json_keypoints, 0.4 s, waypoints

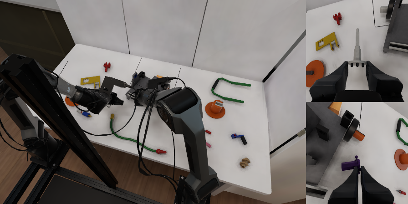R 353 -102 68, 58 -30 -76, 10 -90 43, 6. L 299 161 92, 67 24 -71, 5 -96 -28, 35. Camera -159 -195 799, 55 16 -82, 29 -96 0
{"right": {"points": [284.4, -66.6, 159.6, 352.2, -90.8, 62.7, 354.7, -113.9, 73.6]}, "left": {"points": [218.5, 133.0, 176.9, 300.0, 134.9, 84.5, 297.3, 187.9, 99.9]}}

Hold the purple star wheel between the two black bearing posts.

{"right": {"points": [286.9, -72.1, 206.2, 351.8, -99.6, 108.6, 354.1, -117.4, 117.2]}, "left": {"points": [218.0, 130.1, 177.1, 298.4, 149.3, 89.4, 297.4, 168.4, 95.0]}}
